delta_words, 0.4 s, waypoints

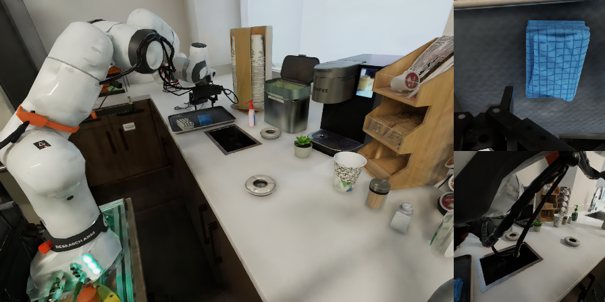R -157 382 1165, -9 93 35, -97 0 -24, 88. Camera 484, -4 49 87, 100 9 0

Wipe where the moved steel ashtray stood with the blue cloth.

R left 6 down 62 away 25 tipaway 0
